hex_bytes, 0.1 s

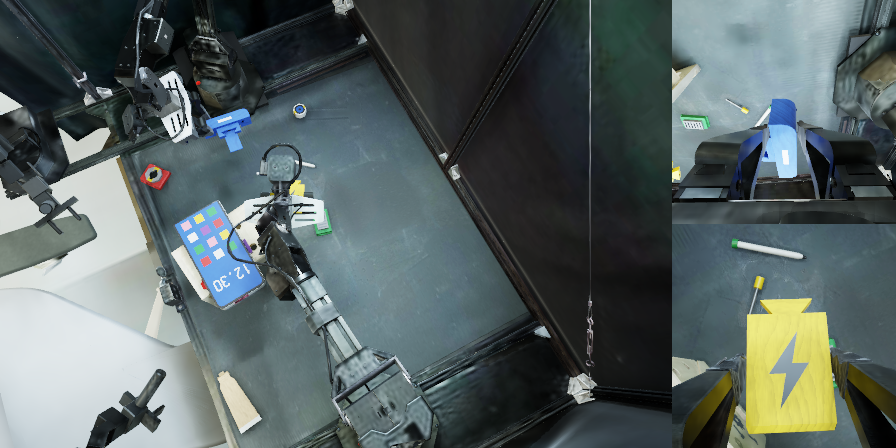R -92 856 329, 3 77 64, 100 -2 -2, 50. L -277 838 489, 27 95 11, -34 -2 94, 24. Camera 1037, 0 95 30, 100 0 0

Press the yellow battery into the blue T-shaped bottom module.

8147B07ED8328117D7E4B8417E87E87F87F67F9FFF
